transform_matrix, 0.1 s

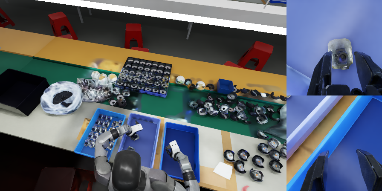R 221 -243 94, 61 33 -72, 46 -89 -1, 37. L 325 -2 53, 15 -40 -90, -94 -35 0, 29. Camera -130 -46 1120, 62 0 -79, 5 -100 3
right matrix: 0.641 0.461 0.614 0.221 0.326 -0.887 0.325 -0.243 0.694 -0.009 -0.719 0.094; gripper: 0.037
left matrix: 0.313 -0.938 0.147 0.325 -0.848 -0.346 -0.401 -0.002 0.428 0.001 -0.904 0.053; gripper: 0.029

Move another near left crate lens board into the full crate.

right matrix: 0.641 0.461 0.614 0.221 0.326 -0.887 0.326 -0.243 0.695 -0.009 -0.719 0.094; gripper: 0.038
left matrix: 0.316 -0.938 0.143 0.324 -0.851 -0.347 -0.395 -0.001 0.420 0.003 -0.907 0.045; gripper: 0.030
